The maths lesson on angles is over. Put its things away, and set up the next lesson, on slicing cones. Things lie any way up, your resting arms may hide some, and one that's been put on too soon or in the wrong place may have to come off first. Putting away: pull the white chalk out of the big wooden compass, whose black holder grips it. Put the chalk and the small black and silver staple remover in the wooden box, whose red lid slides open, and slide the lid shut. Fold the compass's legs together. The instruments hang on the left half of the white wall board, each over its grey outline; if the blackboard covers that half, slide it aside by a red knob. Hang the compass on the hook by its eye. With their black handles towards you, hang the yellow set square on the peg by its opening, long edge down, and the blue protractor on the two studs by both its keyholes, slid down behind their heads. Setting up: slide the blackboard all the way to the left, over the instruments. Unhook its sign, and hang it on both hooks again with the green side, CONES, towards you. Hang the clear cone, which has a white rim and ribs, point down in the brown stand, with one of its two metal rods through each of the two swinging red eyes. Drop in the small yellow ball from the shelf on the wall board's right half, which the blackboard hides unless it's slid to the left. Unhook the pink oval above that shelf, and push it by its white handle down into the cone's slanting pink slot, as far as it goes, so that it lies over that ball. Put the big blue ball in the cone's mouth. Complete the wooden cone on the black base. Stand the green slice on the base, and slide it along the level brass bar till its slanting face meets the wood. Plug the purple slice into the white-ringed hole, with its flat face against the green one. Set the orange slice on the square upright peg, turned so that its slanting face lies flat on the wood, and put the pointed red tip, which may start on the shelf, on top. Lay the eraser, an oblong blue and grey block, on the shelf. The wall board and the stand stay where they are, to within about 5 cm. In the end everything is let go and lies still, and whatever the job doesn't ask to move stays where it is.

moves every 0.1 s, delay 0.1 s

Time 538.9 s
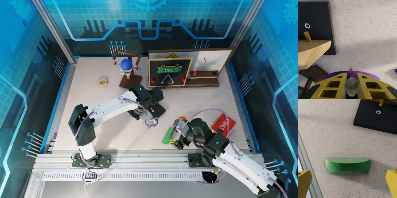C560 R537719325434567535547500588092 L487702346482597519431502427012

R489501509504502505500 L478486477500497500490
R489504509503502504500 L472486474499497501490
R492502507502502504500 L480488480
R491500508503502504500 L479488481500497500490
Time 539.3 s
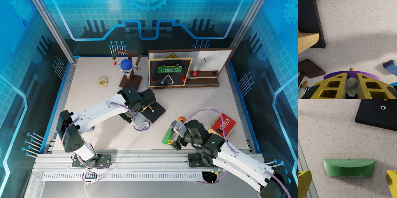C560 R535723326434567535547500588092 L479698341482596519433502426011

R490499509504502505500 L475490481500496500490
R490499508503501504500 L478493483499496500490
R492503507502501503500 L481492485500496500490
R492504507502501503500 L485495489500495500490
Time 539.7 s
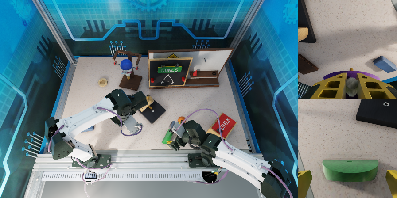C560 R534727326435567534547500588092 L470693334482597519434502425011

R493506506501501502500 L489502495500494499490
R494505504 L494505500502494497490
R494498505502501503500 L502515508501494497490
R495494505503501504500 L510521513501495497490
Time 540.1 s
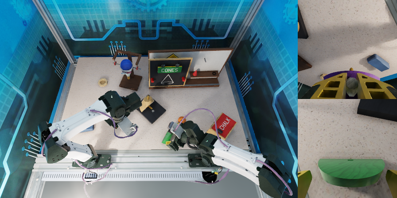C560 R533731326436570533547501589092 L464693332480596518437501423011

R495493506503502504500 L516524517502496497490
R496493505503502504500 L520523516501497497490
R496494505502501503500 L521522515
R497495504502501503500 L520519514501498498490
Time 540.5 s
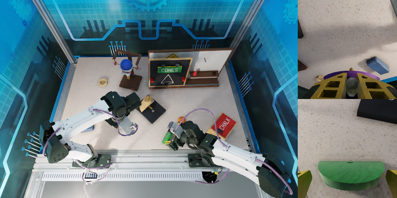C560 R533730327435569534547501588092 L464699334479596517440501420011

R497495504502501503500 L518517512
R497494504502501503500 L517515511500499499490
R497495504502501503500 L515514510
R497495504502501503500 L515514510
